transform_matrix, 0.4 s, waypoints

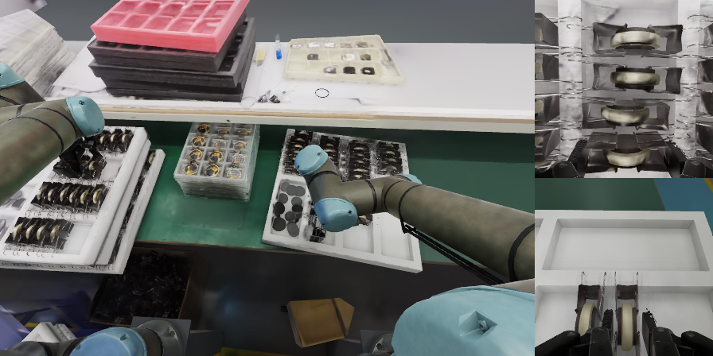R 377 -250 56, -9 -58 -81, -99 15 0, 29. L 463 561 167, 3 1 -100, 100 -1 3, 71. Camera 73 -2 753, 53 5 -85, 5 -100 -3
right matrix: -0.121 -0.988 -0.091 0.377 -0.801 0.151 -0.579 -0.250 0.586 0.002 -0.811 0.056; gripper: 0.029
left matrix: 0.010 1.000 0.028 0.463 1.000 -0.010 0.012 0.561 0.012 0.028 -1.000 0.167; gripper: 0.071

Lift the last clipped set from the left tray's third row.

right matrix: -0.120 -0.989 -0.089 0.376 -0.801 0.150 -0.579 -0.250 0.586 0.001 -0.810 0.068
left matrix: 0.008 1.000 0.027 0.463 1.000 -0.008 0.011 0.560 0.012 0.027 -1.000 0.182; gripper: 0.031
